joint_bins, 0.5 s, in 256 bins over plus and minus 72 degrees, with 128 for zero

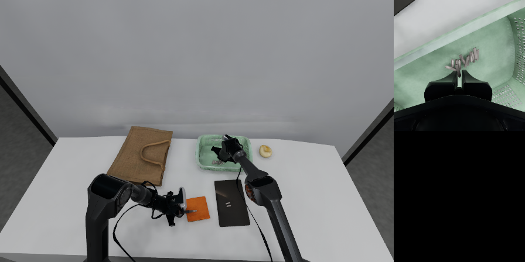R joints 15 158 -136 1 52 45, 563 -105 51, 31 11 -94, 41 88 24, 5. L joints -21 121 -42 84 -25 -28, 275 90 42, 12 -52 -85, 99 17 3, 13. Camera -89 -12 989, 67 4 -74, 4 -100 -2

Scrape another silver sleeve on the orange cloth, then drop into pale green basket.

128 129 127 129 128 128 0 128 128 128 128 128 128 0
